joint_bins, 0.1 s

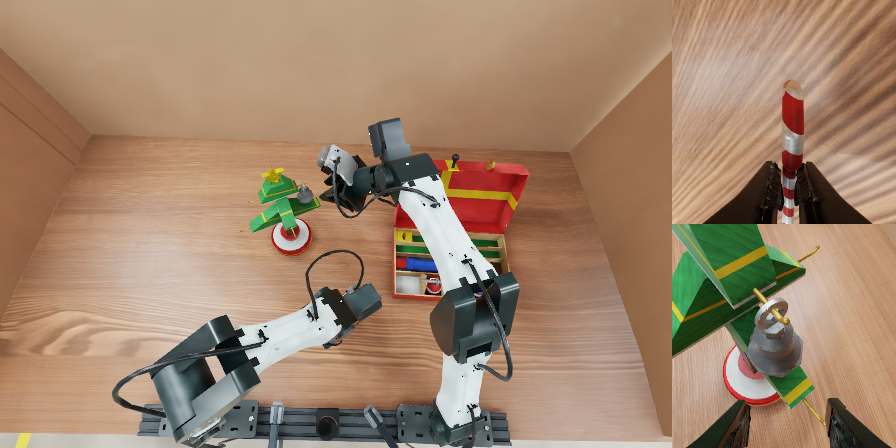R joints 20 122 116 -51 -41 -45, 456 15 229, 18 77 -62, 97 -24 -1, 39. L joints -56 106 62 -48 -16 -3, 213 31 34, 22 22 -95, -76 -57 -31, 5. Camera 54 -19 862, 45 2 -89, 3 -100 -1

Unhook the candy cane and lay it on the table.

128 128 129 128 128 128 107 128 130 126 132 128 128 0
